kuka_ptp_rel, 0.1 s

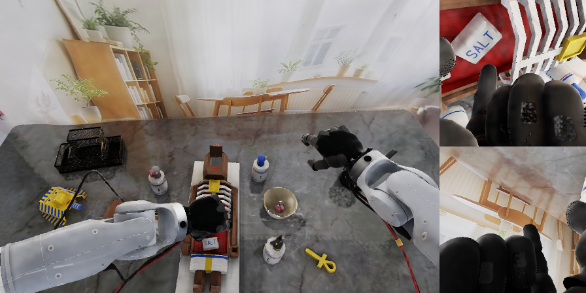R joints -77 -36 61 -91 -60 -5 -6, 547 -270 168, 32 40 -86, -93 -5 -37, 41, tips -22 -125 218, -7 -168 203, -6 -114 116, 1 -118 100, 4 -112 83. L joints 49 -48 -10 -98 80 -10 -5, 387 9 55, -1 1 -100, 59 -80 -1, 35, tips -19 145 197, -9 182 189, -14 134 98, -5 130 90, 3 129 80. Camera 98 -12 714, 66 -1 -75, -1 -100 0

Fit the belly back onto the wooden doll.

R: GRIP(42.8)
L: PTP_REL {A1 -0.02, A2 0.25, A3 -1.01, A4 -2.65, A5 -1.61, A6 1.05, A7 -3.26}
L: GRIP(63.9)
L: SET_thumb({thumb_x -8.6, thumb_y -8.0, thumb_z 1.5})
L: SET_index({index_x -8.1, index_y 9.9, index_z 1.6})
